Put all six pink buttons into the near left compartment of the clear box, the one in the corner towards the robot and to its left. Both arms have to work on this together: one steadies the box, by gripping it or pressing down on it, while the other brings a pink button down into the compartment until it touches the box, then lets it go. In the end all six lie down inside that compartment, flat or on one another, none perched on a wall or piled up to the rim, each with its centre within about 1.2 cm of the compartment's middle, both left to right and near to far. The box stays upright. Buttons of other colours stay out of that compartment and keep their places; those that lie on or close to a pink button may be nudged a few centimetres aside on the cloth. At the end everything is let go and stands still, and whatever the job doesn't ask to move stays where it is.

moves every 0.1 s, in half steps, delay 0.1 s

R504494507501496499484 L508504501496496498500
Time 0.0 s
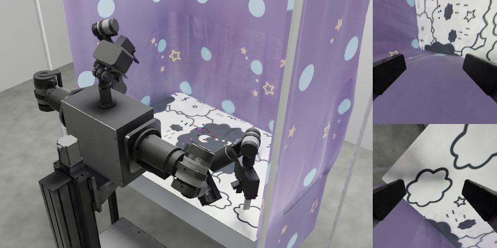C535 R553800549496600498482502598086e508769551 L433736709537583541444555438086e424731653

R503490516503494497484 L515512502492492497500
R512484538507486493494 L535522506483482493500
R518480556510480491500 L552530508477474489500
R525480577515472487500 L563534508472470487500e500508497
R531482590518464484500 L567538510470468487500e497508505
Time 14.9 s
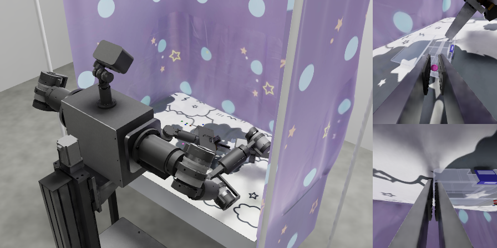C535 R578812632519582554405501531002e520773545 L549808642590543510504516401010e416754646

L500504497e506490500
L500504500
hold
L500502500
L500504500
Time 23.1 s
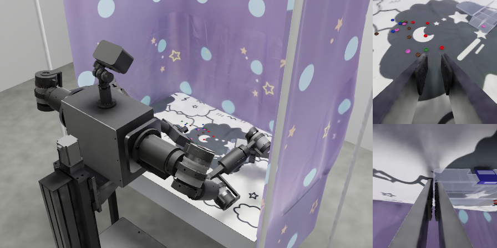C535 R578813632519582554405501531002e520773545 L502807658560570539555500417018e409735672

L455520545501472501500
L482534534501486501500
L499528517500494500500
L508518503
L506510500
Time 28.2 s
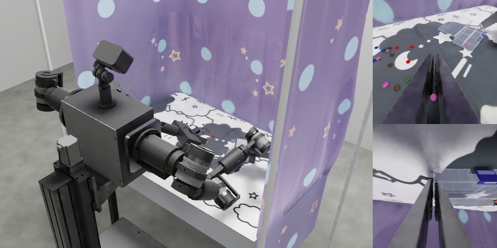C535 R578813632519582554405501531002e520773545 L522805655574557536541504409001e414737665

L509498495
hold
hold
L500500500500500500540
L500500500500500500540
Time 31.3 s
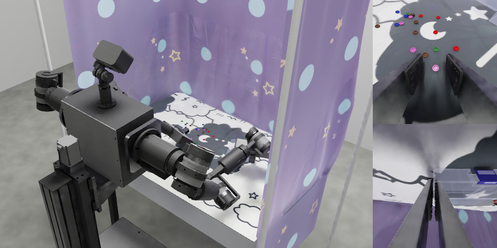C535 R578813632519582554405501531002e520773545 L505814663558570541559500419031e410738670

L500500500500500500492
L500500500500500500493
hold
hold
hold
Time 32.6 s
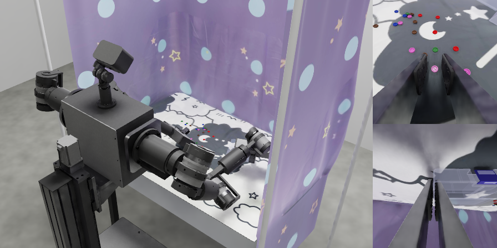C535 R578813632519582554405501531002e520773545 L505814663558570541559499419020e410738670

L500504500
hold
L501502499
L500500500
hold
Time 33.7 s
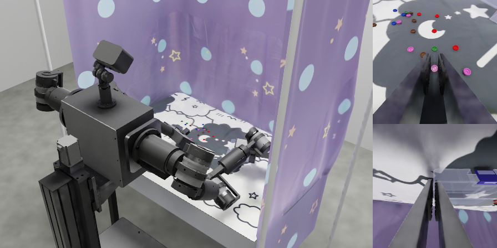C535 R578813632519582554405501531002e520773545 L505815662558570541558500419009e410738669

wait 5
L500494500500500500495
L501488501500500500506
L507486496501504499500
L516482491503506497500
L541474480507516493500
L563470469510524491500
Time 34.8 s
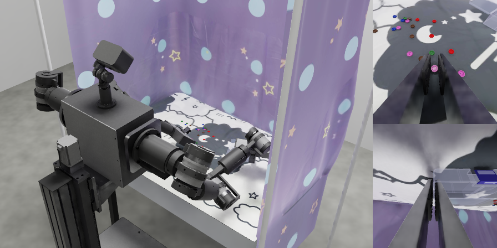C535 R578813632519582554405501531002e520773545 L508811661561569540555500416009e411737669

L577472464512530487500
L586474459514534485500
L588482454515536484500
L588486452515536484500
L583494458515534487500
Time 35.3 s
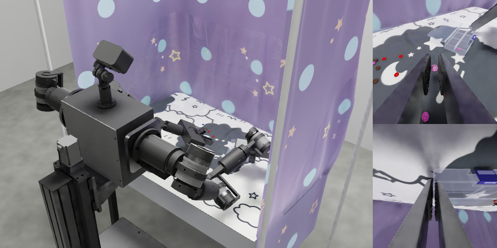C535 R578813632519582554405501531002e520773545 L531804651579555527528506404009e415738663

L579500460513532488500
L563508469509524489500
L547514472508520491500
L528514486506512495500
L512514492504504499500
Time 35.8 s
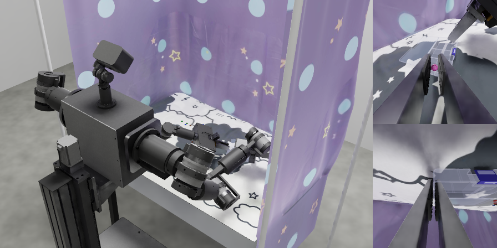C535 R578813632519582554405501531002e520773545 L548806643589544512506515401009e419746652

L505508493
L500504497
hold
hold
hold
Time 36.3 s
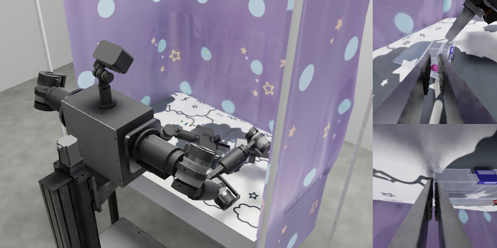C535 R578813632519582554405501531002e520773545 L549807642589543511505516401009e419748649

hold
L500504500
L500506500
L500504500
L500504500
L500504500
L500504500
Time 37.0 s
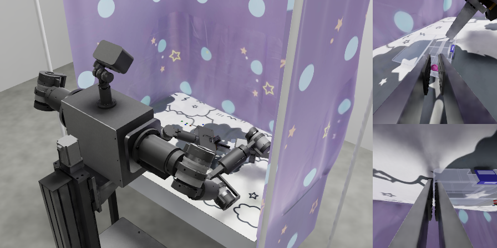C535 R578813632519582554405501531002e520773545 L549808642589544511505516401009e419749648

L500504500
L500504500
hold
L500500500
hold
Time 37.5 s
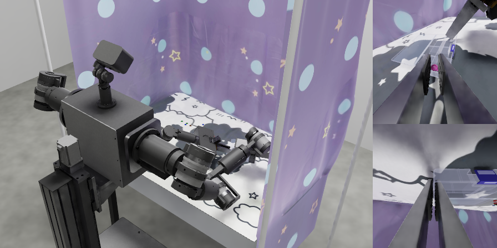C535 R578813632519582554405501531002e520773545 L549809642589543511505516401009e419750647

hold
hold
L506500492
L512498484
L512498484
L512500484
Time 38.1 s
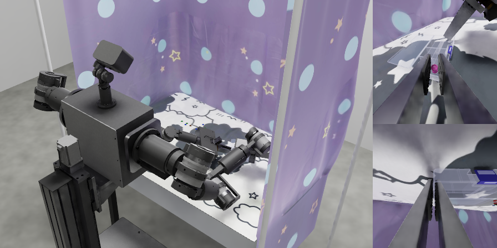C535 R578813632519582554405501531002e520773545 L550809640589543511505516401009e420750644

L509498492
L506496492
L503498495500500500514
L501496499501500499510
hold
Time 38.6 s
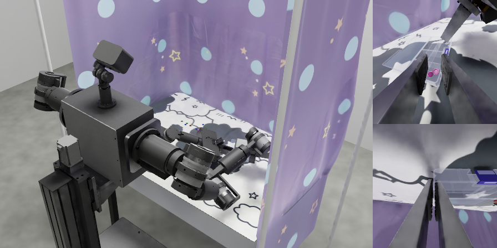C535 R578813632519582554405501532002e520773545 L552809638589543511505516401019e421749641

hold
hold
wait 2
L500494500
L499486501
L490484509497496503500
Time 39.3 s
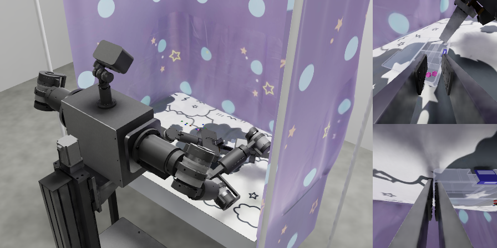C535 R578813632519582554405501532002e520773545 L552808637590543511504516401020e422747643

L479484521496490504500
L447484539491478508500
L420484560488468511500
L405488576485460513500
L393494581485456516500
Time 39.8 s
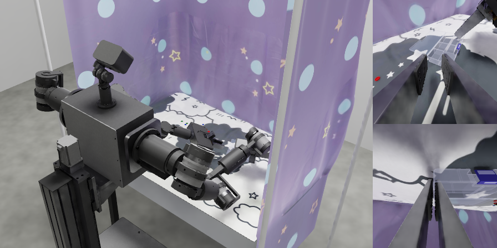C535 R578813632519582554405501532002e520773545 L538804647583551524523509403020e420736656

L391502582485456516500
L394508583484456515500
L406518578484460515500
L413524574485462513500
L441532560490472509500e476516521
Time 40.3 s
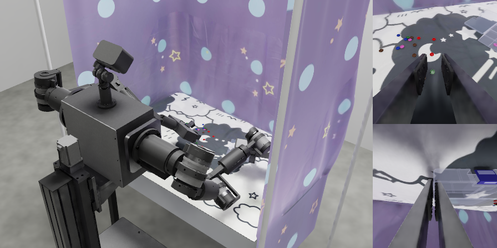C535 R578813632519582554405501532002e520773545 L511806668560567544558501419020e413731669

L466538546494484505500e482524513
L490532525497494503500
L507522507
L505510503
hold
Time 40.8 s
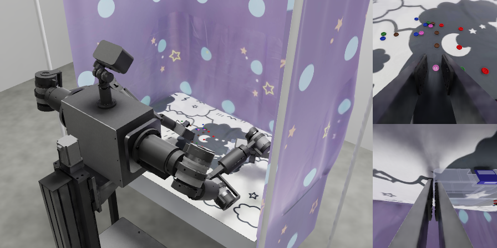C535 R578813632519582554405501532002e520773545 L505813677553570547567499426020e410734671

hold
hold
L501502499
hold
L503502500
L503504500
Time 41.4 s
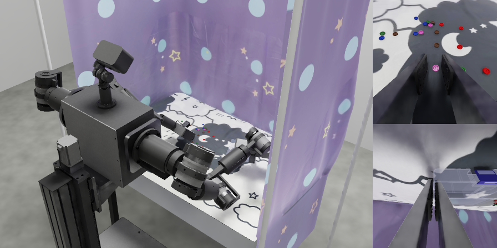C535 R578813632519582554405501532002e520773545 L506814677553570547567499425020e410734671

L501504499
L503504500
L503504500
hold
L500502500
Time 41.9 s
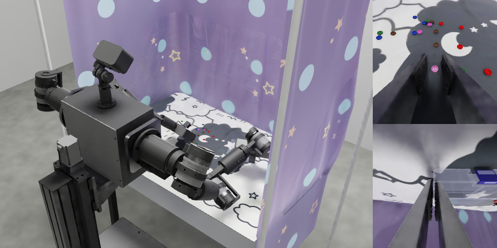C535 R578813632519582554405501532002e520773545 L506815677553570547567499425020e410735671

L500504500
L501504499
L500500500
hold
hold
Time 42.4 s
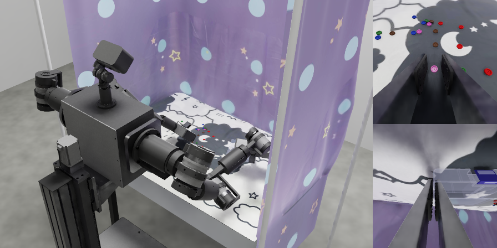C535 R578813632519582554405501532002e520773545 L506815677553570547566500425020e411735670

hold
L501500499500500500488
L500500500500500500488
hold
hold
hold
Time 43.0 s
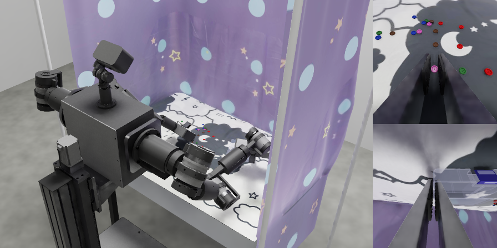C535 R578813632519582554405501532002e520773545 L506815677553570547566500425009e411735670

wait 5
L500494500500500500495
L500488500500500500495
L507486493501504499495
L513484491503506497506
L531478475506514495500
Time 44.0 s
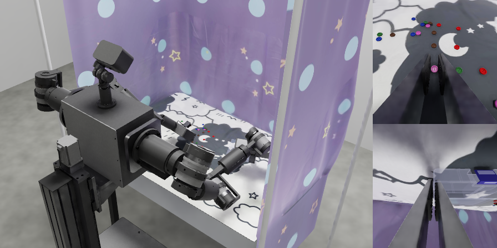C535 R578813632519582554405501532002e520773545 L507813676554570547566499425009e411734670

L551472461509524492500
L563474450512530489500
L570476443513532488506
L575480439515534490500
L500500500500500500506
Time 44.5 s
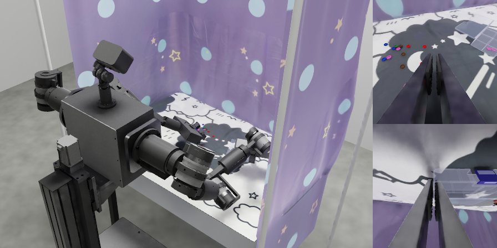C535 R578813632519582554405501532002e520773545 L523806664571560537545502411004e414733667

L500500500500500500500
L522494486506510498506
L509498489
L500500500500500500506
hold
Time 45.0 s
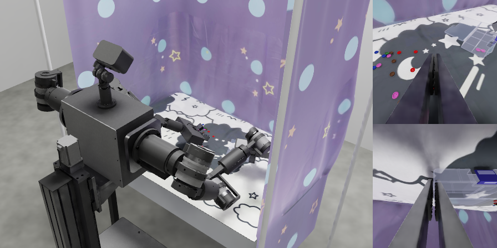C535 R578813632519582554405501532002e520773545 L525806661573559536542504409000e415733666

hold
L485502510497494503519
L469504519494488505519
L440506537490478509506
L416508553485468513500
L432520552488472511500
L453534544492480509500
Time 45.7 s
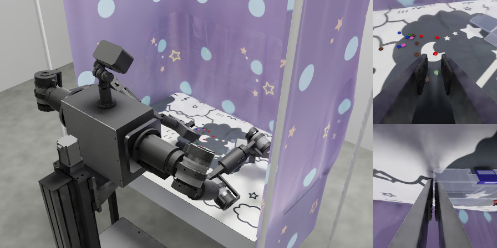C535 R578813632519582554405501532002e520773545 L511808670560568542557500418018e411732670

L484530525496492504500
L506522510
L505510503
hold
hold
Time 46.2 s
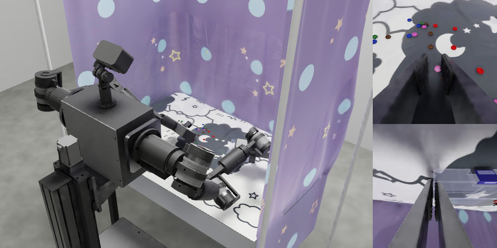C535 R578813632519582554405501532002e520773545 L508814675556570544563499422018e410734671

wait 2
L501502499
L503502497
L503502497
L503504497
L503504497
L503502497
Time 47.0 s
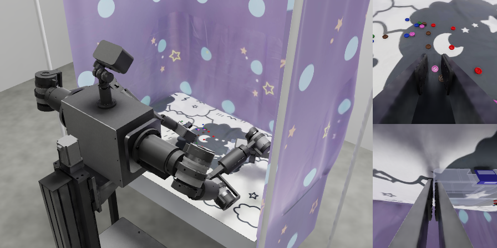C535 R578813632519582554405501532002e520773545 L509814675556570544563499422018e411734671

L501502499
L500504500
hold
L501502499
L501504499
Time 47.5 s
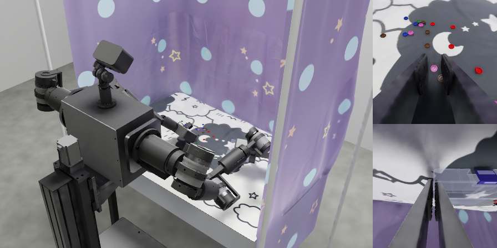C535 R578813632519582554405501532002e520773545 L509815674556570544563499422018e411735670

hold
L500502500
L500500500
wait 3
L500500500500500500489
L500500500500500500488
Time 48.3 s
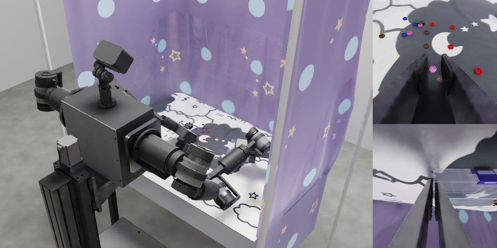C535 R578813632519582554405501532002e520773545 L509815674556570544562499422015e411735670

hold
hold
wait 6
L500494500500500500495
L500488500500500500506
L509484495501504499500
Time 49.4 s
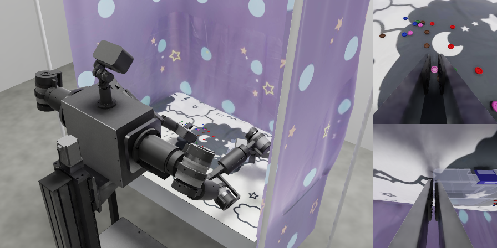C535 R578813632519582554405501532002e520773545 L509815674556570544562499422009e411734670

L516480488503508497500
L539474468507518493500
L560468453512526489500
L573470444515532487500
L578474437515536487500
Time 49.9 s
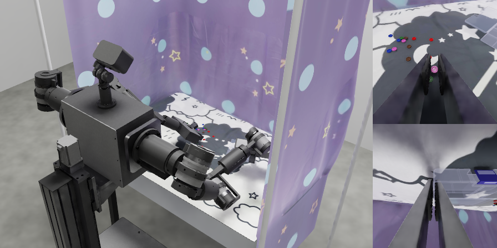C535 R578813632519582554405501532002e520773545 L519808666567564539550501413009e413733667

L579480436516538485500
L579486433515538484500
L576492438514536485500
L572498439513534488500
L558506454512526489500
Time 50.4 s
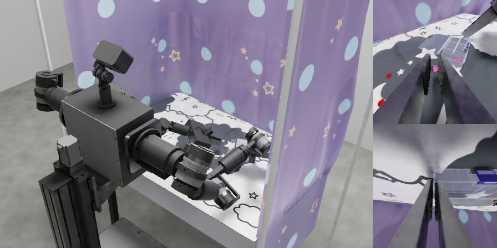C535 R578813632519582554405501532002e520773545 L540804649585549520518510402009e418739659

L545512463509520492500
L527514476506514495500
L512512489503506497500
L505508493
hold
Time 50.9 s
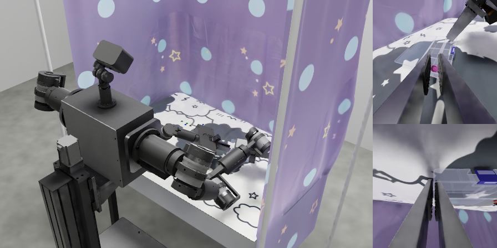C535 R578813632519582554405501532002e520773545 L549807642589544511504515401009e419747649

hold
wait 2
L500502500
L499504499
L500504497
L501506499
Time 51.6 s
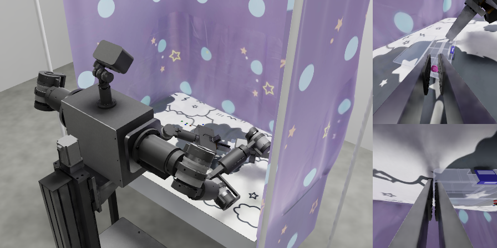C535 R578813632519582554405501532002e520773545 L549808642589544511504515401009e419748649

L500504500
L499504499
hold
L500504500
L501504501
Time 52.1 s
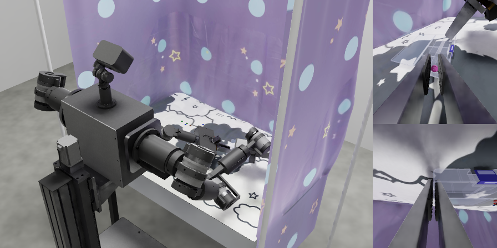C535 R578813632519582554405501532002e520773545 L549808642589544511504515401009e419749648

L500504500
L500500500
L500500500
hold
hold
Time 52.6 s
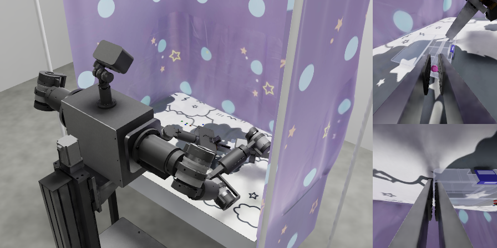C535 R578813632519582554405501532002e520773545 L549809642589543511505515401009e419749647

L502498493
L504494489
L502496490
L501500492
L500502494
L502502496
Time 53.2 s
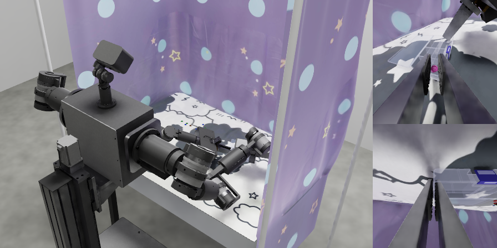C535 R578813632519582554405501532002e520773545 L549808639589543511504515401009e420749646

L500500497500500500514
L499500499500500500510
hold
hold
hold
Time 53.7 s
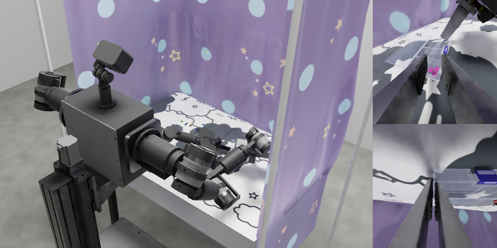C535 R578813632519582554405501532002e520773545 L549808638589544510504515401019e420749646

hold
hold
L500492500
L500484500
L488482505499496501500
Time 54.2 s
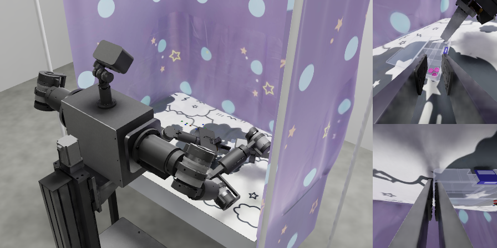C535 R578813632519582554405501532002e520773545 L549807638589544510504515401019e420747647

L477482507497494505500
L444482515489486512500
L413484526485478519500
L393494530483472523500
L382502535481468524500
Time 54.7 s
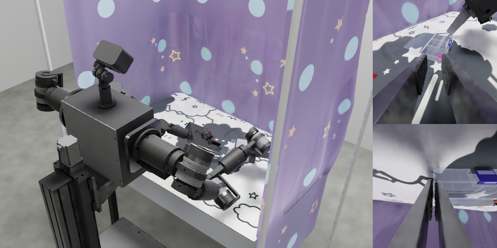C535 R578813632519582554405501532002e520773545 L534804641582554517515508401019e418735660

L393512533483472523500
L405522531486476520500
L437534526492484512500e474518525
L466544516494494505500e479534516
L490534509
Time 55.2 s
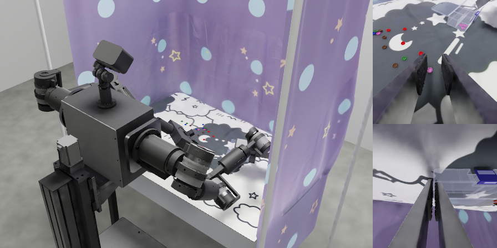C535 R578813632519582554405501532002e520773545 L511809649567570525535500406019e412730670

L507520505
L506510500
hold
hold
hold
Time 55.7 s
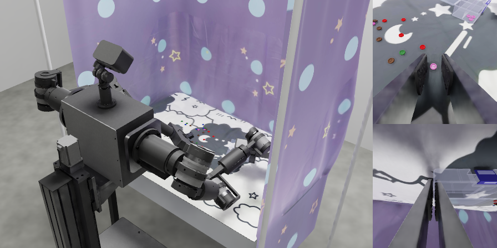C535 R578813632519582554405501532002e520773545 L511814650567570525535499406019e411733670

L501502499
L501502501
L503502503
L503502503
L503502503
L503504503
L501504501
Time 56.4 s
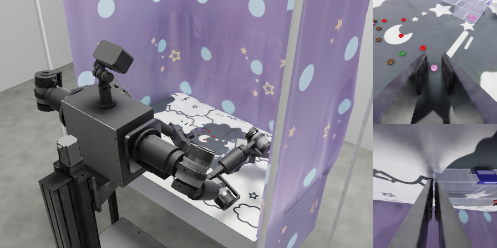C535 R578813632519582554405501532002e520773545 L512814651567570525535499406019e411733670

hold
L501502499
L503504500
L501504501
hold
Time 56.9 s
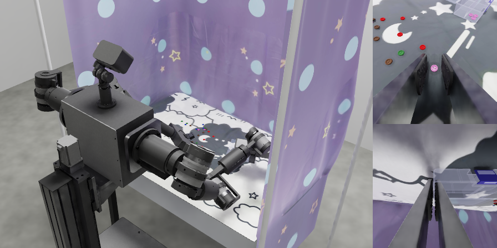C535 R578813632519582554405501532002e520773545 L512815651567570524535499406019e411734670

L500504500
L501504499
L500500500
L500500500
hold
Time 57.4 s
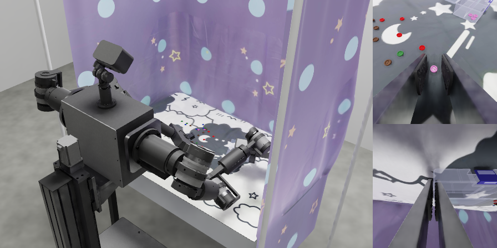C535 R578813632519582554405501532002e520773545 L512815651567570525535499406019e411734670

hold
L500500500500500500488
L500500500500500500488
hold
hold
hold
